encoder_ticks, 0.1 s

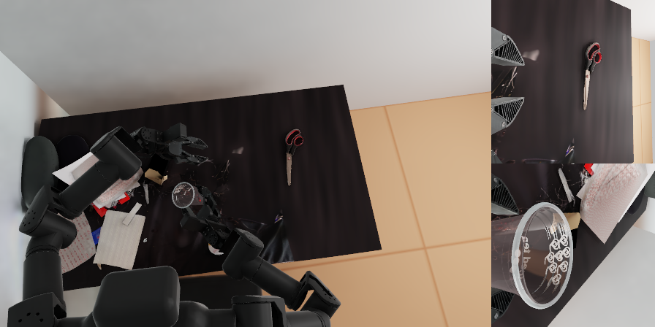R joints 1 -41 42 -132 -5 41 -4, 407 -29 109, 71 50 -50, 70 -60 39, 76. L joints -63 21 -61 -86 22 48 -53, 524 -82 214, 4 -70 -71, -100 -6 0, 39. Camera 117 -212 1386, 30 -1 -95, -3 -100 0
2059,1584,2528,552,1995,2519,1997,76,1328,2292,1354,1065,2303,2589,1442,39

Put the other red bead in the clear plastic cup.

2071,1603,2513,589,1931,2420,2059,73,1328,2292,1355,1065,2303,2589,1442,40
